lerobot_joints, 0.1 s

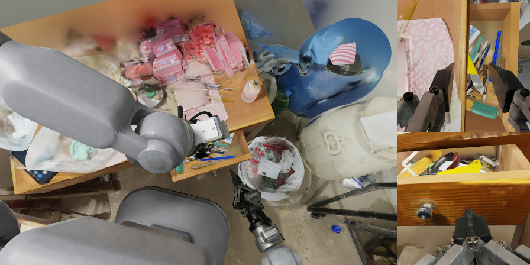R joints -122 44 32 121 23 15 -8, 266 -171 -61, 73 57 -38, 61 -79 0, 0. L joints 129 73 -100 -124 -140 32 -50, 329 -79 80, 28 -26 -92, -86 -50 -12, 39. Camera 192 -81 769, 20 5 -98, 24 -97 0
{"right_j1.pos": -122.3, "right_j2.pos": 43.9, "right_j3.pos": 31.6, "right_j4.pos": 120.5, "right_j5.pos": 22.7, "right_j6.pos": 14.7, "right_j7.pos": -8.2, "right_grip.pos": 0, "left_j1.pos": 129.5, "left_j2.pos": 72.8, "left_j3.pos": -99.6, "left_j4.pos": -124.4, "left_j5.pos": -139.6, "left_j6.pos": 32.4, "left_j7.pos": -49.5, "left_grip.pos": 44}

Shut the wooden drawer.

{"right_j1.pos": -115.0, "right_j2.pos": 44.5, "right_j3.pos": 27.9, "right_j4.pos": 120.6, "right_j5.pos": 22.7, "right_j6.pos": 9.8, "right_j7.pos": -7.8, "right_grip.pos": 0, "left_j1.pos": 119.4, "left_j2.pos": 65.5, "left_j3.pos": -96.4, "left_j4.pos": -127.2, "left_j5.pos": -139.4, "left_j6.pos": 36.1, "left_j7.pos": -40.9, "left_grip.pos": 85}
